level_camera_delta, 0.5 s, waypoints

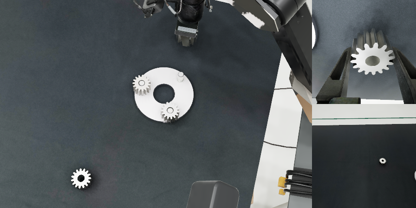R 75 761 483, 1 100 -1, 22 0 98, 50. Camera 808, 0 93 37, 100 0 0

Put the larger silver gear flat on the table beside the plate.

R500518503500502501459
